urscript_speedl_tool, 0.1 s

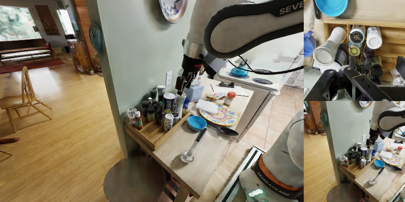R 148 255 463, -3 98 21, -67 13 -73, 65. Camera 568, 0 57 82, 100 0 0

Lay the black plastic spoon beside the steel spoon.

speedl(in_tool([0.116, -0.179, 0.122, -0.13, 0.18, 0.04]), a=5)
rq_move(167)
